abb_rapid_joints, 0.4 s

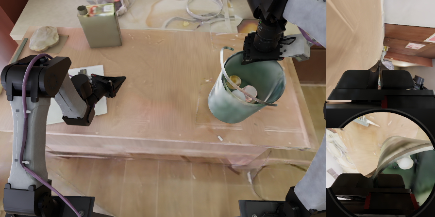R joints 12 114 103 -70 16 111, 422 -237 270, 20 -23 -95, -96 15 -24, 6. L joints -3 147 53 80 21 -86, 489 188 92, 88 -40 -24, 22 -8 97, 0. Camera -28 3 759, 49 2 -87, 2 -100 -1
T_ROB_R: MoveAbsJ [11.8,113.6,102.8,-70.3,15.6,110.7], vmax, fine, tool0;
T_ROB_R: g_MoveTo 6.3;
T_ROB_L: MoveAbsJ [-3.3,147.4,52.8,80.0,20.6,-85.7], vmax, fine, tool0;
T_ROB_L: g_MoveTo 0.0;

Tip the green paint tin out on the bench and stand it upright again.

T_ROB_R: MoveAbsJ [18.8,109.3,101.1,-63.6,19.9,109.9], vmax, fine, tool0;
T_ROB_R: g_MoveTo 0.0;
